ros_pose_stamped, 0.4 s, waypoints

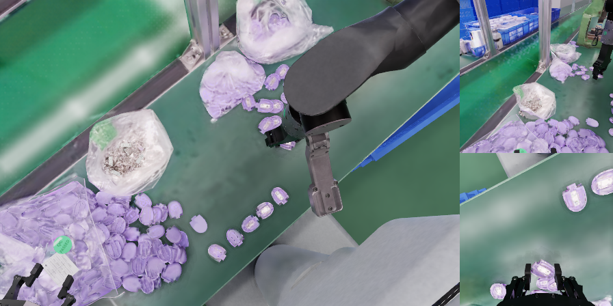R 249 -151 36, 1 -1 -100, 43 90 0, 32. L 314 287 139, 45 -79 -42, -87 -50 0, 44. Camera 200 41 760, 14 -13 -98, -66 -75 1
right_pose: {position: {x: 0.2494, y: -0.1509, z: 0.0355}, orientation: {x: 0.220, y: 0.975, z: -0.002, w: 0.005}}
right_gripper: {position: 0.0318}
left_pose: {position: {x: 0.3142, y: 0.2873, z: 0.1388}, orientation: {x: 0.730, y: -0.424, z: 0.464, w: 0.268}}
left_gripper: {position: 0.0436}

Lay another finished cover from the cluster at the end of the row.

right_pose: {position: {x: 0.1995, y: -0.1249, z: 0.0383}, orientation: {x: 0.591, y: 0.807, z: -0.002, w: 0.002}}
right_gripper: {position: 0.0160}
left_pose: {position: {x: 0.3141, y: 0.2871, z: 0.1387}, orientation: {x: 0.730, y: -0.424, z: 0.464, w: 0.268}}
left_gripper: {position: 0.0437}
